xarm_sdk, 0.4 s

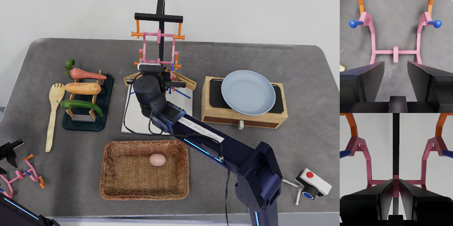R 486 26 262, 97 -5 -23, 5 100 -1, 8. L 206 496 66, -17 -14 -98, -61 79 0, 30. Camera -3 5 860, 48 -3 -88, 2 -100 4
right.set_servo_cartesian([486.0, 25.6, 261.7, -178.6, 76.9, 178.8])
right.set_gripper_position(77)
left.set_servo_cartesian([206.4, 495.7, 65.9, -179.8, -12.8, -142.3])
left.set_gripper_position(293)

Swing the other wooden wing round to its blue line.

right.set_servo_cartesian([486.3, 26.1, 259.2, -179.3, 77.1, 178.0])
right.set_gripper_position(0)
left.set_gripper_position(289)
